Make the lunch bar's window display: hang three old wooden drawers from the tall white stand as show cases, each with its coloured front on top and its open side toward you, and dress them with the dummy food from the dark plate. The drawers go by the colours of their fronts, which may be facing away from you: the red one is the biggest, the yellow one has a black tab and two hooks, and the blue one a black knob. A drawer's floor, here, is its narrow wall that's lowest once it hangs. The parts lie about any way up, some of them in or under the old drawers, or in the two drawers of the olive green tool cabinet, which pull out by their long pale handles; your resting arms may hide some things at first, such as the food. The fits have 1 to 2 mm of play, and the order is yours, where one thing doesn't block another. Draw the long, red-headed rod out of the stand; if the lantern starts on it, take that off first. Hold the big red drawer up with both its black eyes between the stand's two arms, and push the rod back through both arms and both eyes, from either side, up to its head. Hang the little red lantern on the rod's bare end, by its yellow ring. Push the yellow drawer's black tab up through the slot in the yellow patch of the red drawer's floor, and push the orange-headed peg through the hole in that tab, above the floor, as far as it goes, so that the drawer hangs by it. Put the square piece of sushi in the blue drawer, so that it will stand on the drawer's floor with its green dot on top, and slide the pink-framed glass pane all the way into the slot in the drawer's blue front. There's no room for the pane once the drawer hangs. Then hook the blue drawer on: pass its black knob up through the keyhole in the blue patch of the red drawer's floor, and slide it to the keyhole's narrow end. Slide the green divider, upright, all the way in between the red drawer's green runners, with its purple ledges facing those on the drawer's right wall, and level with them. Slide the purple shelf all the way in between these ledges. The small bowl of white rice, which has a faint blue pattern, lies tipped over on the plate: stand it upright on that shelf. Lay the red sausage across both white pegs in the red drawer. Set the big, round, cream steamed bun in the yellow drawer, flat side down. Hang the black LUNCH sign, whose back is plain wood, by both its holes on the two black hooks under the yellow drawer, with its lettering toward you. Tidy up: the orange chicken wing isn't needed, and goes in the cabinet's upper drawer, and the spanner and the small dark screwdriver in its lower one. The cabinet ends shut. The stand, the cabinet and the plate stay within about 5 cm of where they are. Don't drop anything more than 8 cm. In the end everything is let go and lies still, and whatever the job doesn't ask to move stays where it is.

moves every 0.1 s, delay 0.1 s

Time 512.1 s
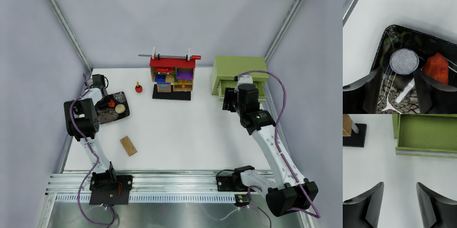C559 R568676374500552585600498501053 L395733403452579537576517563051

R468499525514507501488 L500497517504503498500
R475500521512507501500 L500497516504503498500
R476499521513507502486 L500496516504503498500
R476497522514507502486 L501495515504503498500
R469497523515506502489 L501495515504503499500
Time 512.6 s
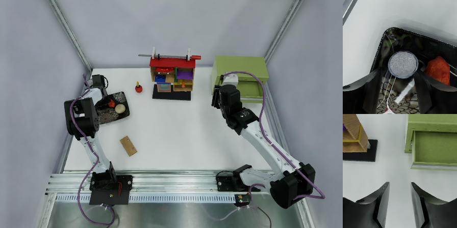C559 R555676380501541591600498499031 L395735404452579537576517563051

R474499520512506502500 L501495515504503498500
R474500519513506502500 L501495515504503498500
R474498519514507502500 L501495514504503498500
R468498521515506502500 L502494514504503498500
R475500517512505501500 L502494514504503498500
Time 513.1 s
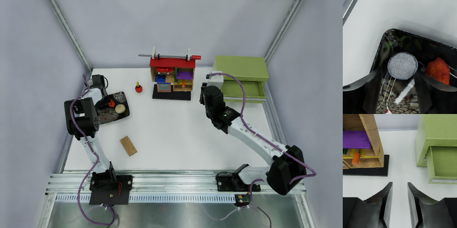C559 R541676387502528596600500498026 L394735404452579537576516563051

R476499517512505500500 L502494513503503498500
R475494518513505500500 L502495512503503499500
R469494520513504500500 L501496508502502499500
R476493516510503500500 L501499503
R481489516509503500500
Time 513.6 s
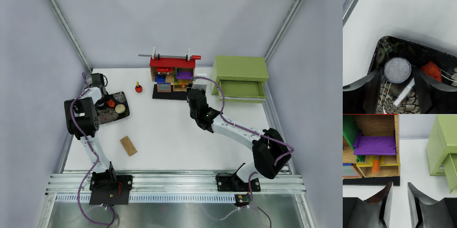C559 R527681393503519598600499497026 L395733408454579541577513562051

R486485515509503501500
R484486516508503501500
R486494513506502500500
R490497512504502499500
R494496511503502499500
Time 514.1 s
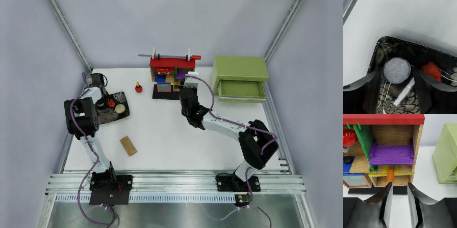C559 R520681398504513599600499496026 L395733408454579541578513562051

R495493511503502500500
R496494510
R498496510
R500497508
R500497508
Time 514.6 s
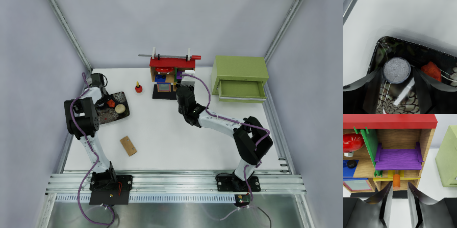C559 R517681401504511599600500496026 L395733408454579541578513562051

R500496509
R501495508
R502496507
R504497504
R504496504
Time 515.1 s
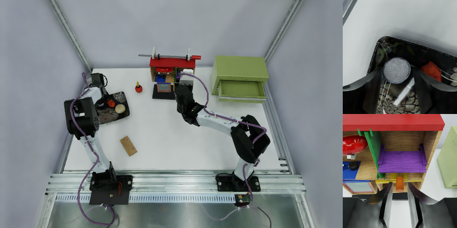C559 R515681403504511599600500496026 L395733408454579541578513562051

R504497504
R503497504
R502497503
R503498502
R503498501
R503499501
R502499501
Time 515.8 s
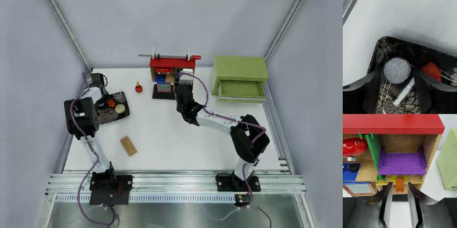C559 R516680403505510599600499496026 L395733408454579541578513562051

hold
hold
hold
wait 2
R500501501 L500500500500500500460
R500501502499499499500 L500500500500500500460
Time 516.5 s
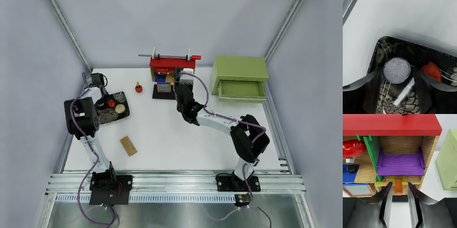C559 R516680404505510599600499495026 L395733408454579541578513562046

R501501505 L500500500500500500460
R501501508 L500500500500500500461
R501503509498499499500 L500500500500500500461
R499505510
R497506509498498498500
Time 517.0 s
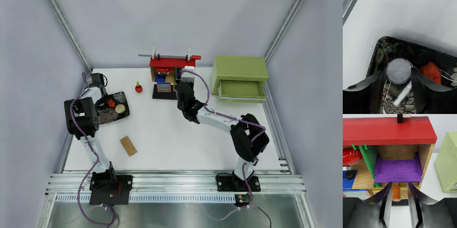C559 R517678406507509599600500493026 L395733408454579541578513562041

R497506508498498498500
R496507508498498498500
R497506508498497498500
R497506509498497498500
R498507508497497498500
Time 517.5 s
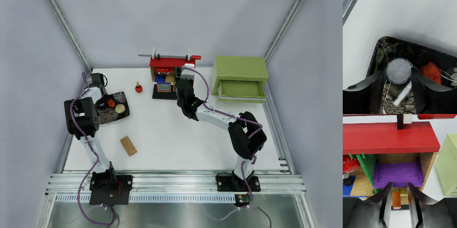C559 R517678410508509599600500492026 L395733408454579541578513562041

R497507506497497498500
R497508504497497498500
R496509502497497498500
R497509501497498498500
R497509501497498498500 L502496499
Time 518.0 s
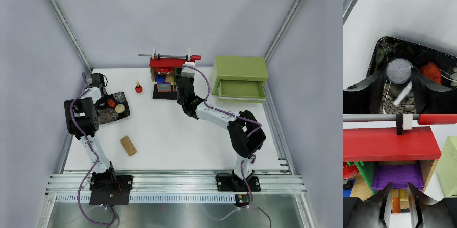C559 R518677412507508599600501493026 L395733408454579541578513562041

R497509500497498498500 L503493498499501500490
R497509496497498498500 L506483496498500500490
R498509493497499498500 L507473494
R498509493497499498500 L507474495
R498509488497499498500 L507471492
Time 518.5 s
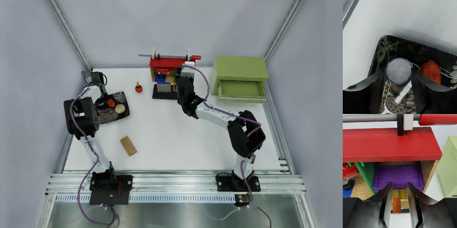C559 R518677412507508599600501493026 L395732407455580539578514561041

R499509484497499498500 L510468492
R500510481497499498500 L511463494503500501490
R500510478497500498500 L512460497505500501490
R501507479 L511465498505500501490
R501499480 L509470498504500501490
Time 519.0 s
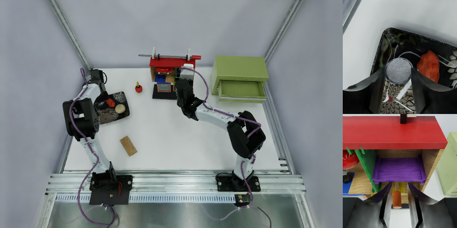C559 R517681410507511599600498494026 L397727405455581537578515561041

R502494480 L508474498504500501490
R502493480501500502500 L508474499504500501490
R503493479 L508473500505500502490
R502495480 L508471500506500502490
R502495482 L507473501506500502490
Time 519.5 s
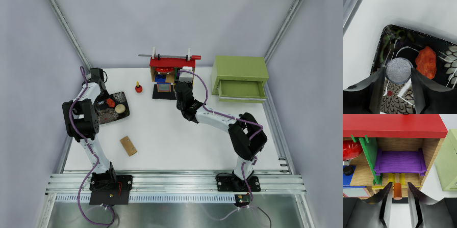C559 R516681406506512599600497494026 L398724405455581537578515561041

R502496486 L506475500505500501490
R503496488 L505479500504500501490
R503496489 L505480500504500501490
R503496489 L505481500504500501490
R503496489 L505481501504500501490
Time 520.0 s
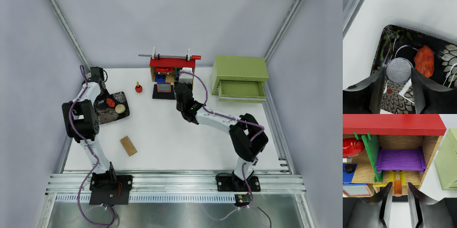C559 R516681405506512599600497494026 L399722405455581538578515561041

R503495491 L504482501504500501490
R501496494 L502487501503499501490
R501499498 L500494500
R500503500
R500504500 L500504499
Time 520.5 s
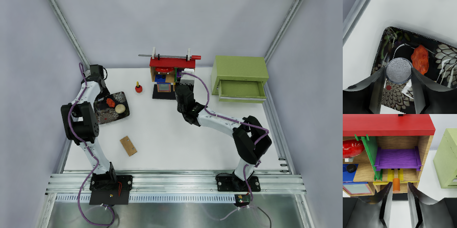C559 R517679402507510599600499493026 L400716405454578541577513562041

R499503501 L500504499
R499503501 L500504500
R499502501 L500504500
R499502501 L500504500
R499502501 L500504500
R499502501 L500504500
R499502501 L500503500
R499502501 L500503500
R499502501 L500503500
L500503500
L500503500
L500503500
R501501498500495500500 L507499500502502501490
R502500495501491500500 L514495501505503502490
R509500489502486500500 L527489498508505503490
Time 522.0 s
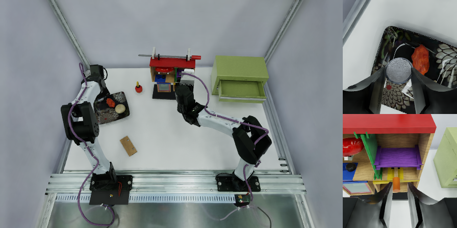C559 R517681402505512599600499495026 L400717405454578541578513562041

R516491483503483501500 L536482495510506504490
R521478482506482503500 L539471494514506504490
R522471483508482505500 L539464496517506504490
R518474483508481505500 L537466495517506504490
R517483482506480503500 L537471494515506504490
